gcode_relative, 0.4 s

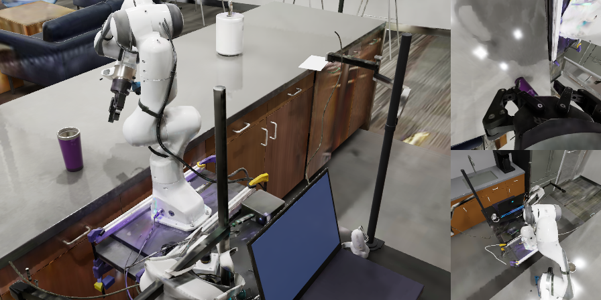R 77 351 151, -61 -22 -76, -34 -79 50, 87. Camera -980 -1005 1029, 68 52 -52, 61 -79 0

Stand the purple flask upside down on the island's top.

G91 G1 X-13.9 Y17.0 Z-19.8 A13.1 B17.3 C7.1 S87.4
